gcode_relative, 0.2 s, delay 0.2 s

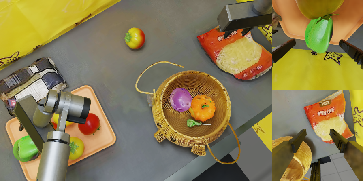R 460 -332 182, 6 2 -100, -40 -91 -4, 49. L 557 348 82, 5 45 -89, -100 0 -6, 91. Camera 287 146 1116, 21 -14 -97, -57 -82 0

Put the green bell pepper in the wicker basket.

T1 G91 G1 X0.0 Y0.0 Z0.0 A0.0 B0.0 C0.0 S49.8
T2 G91 G1 X1.1 Y5.3 Z-8.5 A0.0 B0.0 C0.0 S91.9
